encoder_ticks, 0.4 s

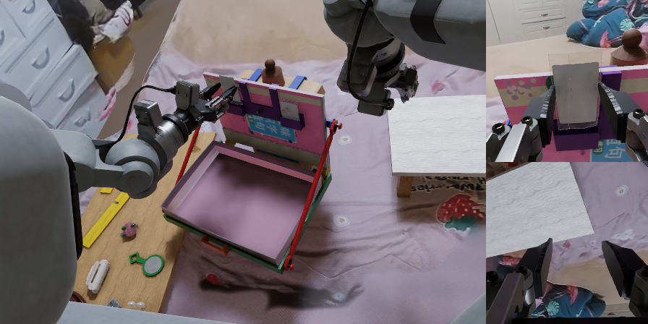R joints -101 -52 70 98 -2 17 -61, 582 -260 359, 48 -17 -86, 34 94 0, 48. L joints 127 47 -72 -114 -102 -28 -37, 642 86 352, 92 -34 -20, -35 -94 0, 38. Camera 1 -193 860, 61 29 -74, 19 -96 -22
899,1455,2844,3167,2027,2246,1357,48,3496,2588,1231,749,890,1729,1624,38

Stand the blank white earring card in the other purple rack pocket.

899,1455,2844,3167,2027,2246,1357,48,3543,2584,1211,764,923,1731,1612,0
